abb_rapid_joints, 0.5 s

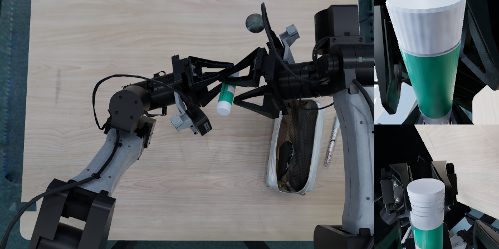R joints 1 127 126 -87 -60 29, 427 -75 228, -1 87 -50, -46 -45 -77, 65. L joints -18 128 72 76 57 44, 456 -65 215, 23 -96 19, -43 -27 -86, 24. Camera 300 3 860, 10 1 -100, 0 -100 -1
T_ROB_R: MoveAbsJ [1.5,127.1,125.7,-87.1,-60.1,29.2], vmax, fine, tool0;
T_ROB_R: g_MoveTo 65.3;
T_ROB_L: MoveAbsJ [-17.8,128.2,72.0,76.1,57.0,44.0], vmax, fine, tool0;
T_ROB_L: g_MoveTo 24.0;

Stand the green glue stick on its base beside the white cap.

T_ROB_R: MoveAbsJ [-2.6,130.7,119.6,-87.8,-70.4,7.9], vmax, fine, tool0;
T_ROB_R: g_MoveTo 65.9;
T_ROB_L: MoveAbsJ [-18.3,141.1,86.1,80.0,63.1,50.0], vmax, fine, tool0;
T_ROB_L: g_MoveTo 0.0;
